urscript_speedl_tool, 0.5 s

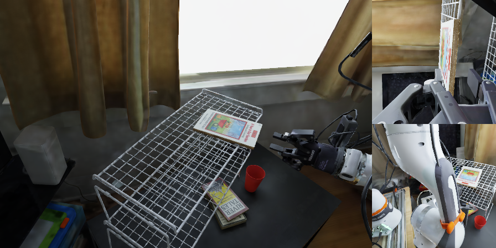R 298 471 549, -87 5 49, 4 100 -3, 40. Camera 869, 4 61 79, 100 -7 0

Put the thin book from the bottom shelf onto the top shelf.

speedl(in_tool([0.000, -0.001, 0.000, 0.00, 0.00, 0.00]), a=5)
rq_move(139)
